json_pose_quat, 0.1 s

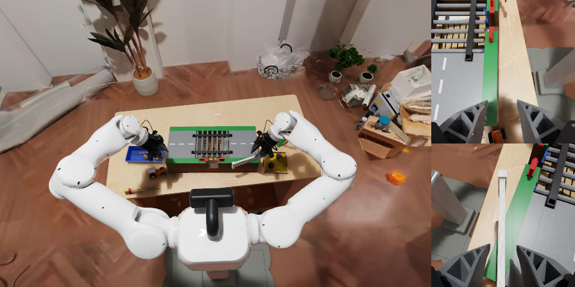R 413 -207 176, -16 53 -83, 96 30 1, 30. L 404 218 240, -2 -50 -86, -100 5 0, 28. Camera -173 -20 1273, 52 0 -86, -4 -100 -2
{"right": {"position": [0.413, -0.207, 0.176], "rotation": [0.230, -0.567, -0.772, -0.174], "gripper": 0.030}, "left": {"position": [0.404, 0.218, 0.240], "rotation": [0.188, 0.665, -0.700, 0.181], "gripper": 0.028}}

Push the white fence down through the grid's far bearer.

{"right": {"position": [0.411, -0.203, 0.169], "rotation": [0.230, -0.568, -0.771, -0.172]}}
